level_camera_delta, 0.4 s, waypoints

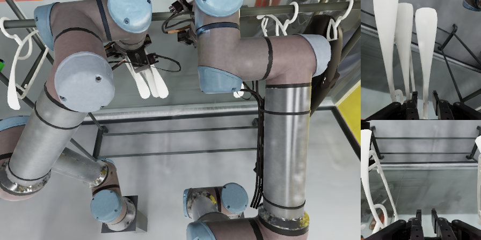R 50 389 530, -3 77 64, -100 0 -5, 20. L -178 424 534, -29 77 57, -89 0 -45, 29. Camera 1630, -2 84 54, 100 2 0

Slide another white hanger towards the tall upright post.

R500500500500500500499 L498510503500500500471
